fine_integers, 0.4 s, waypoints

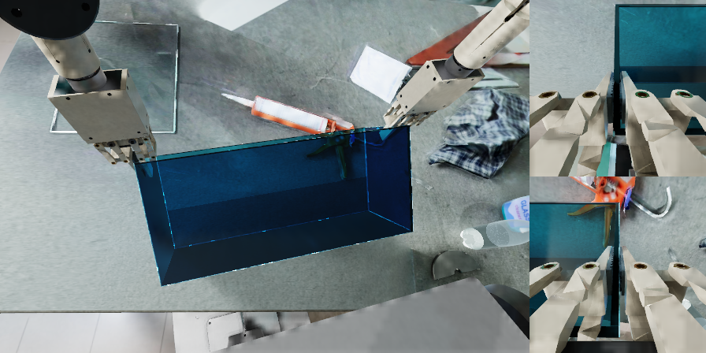R 474 -381 189, 1 0 -100, -1 -100 0, 5. L 474 115 203, -18 0 -98, -2 -100 0, 5. Base. Head -14 69. Camera 261 -15 630, 34 -17 -92, -22 -97 9
47430,-38090,18875,-31366,180,-166,482,47422,11457,20282,-31281,238,2788,456,0,0,0,-2466,11996

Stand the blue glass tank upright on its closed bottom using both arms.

47375,-38770,19573,-31383,478,-875,32,48177,10799,20912,-31268,518,2232,59,0,0,4,-2479,11967
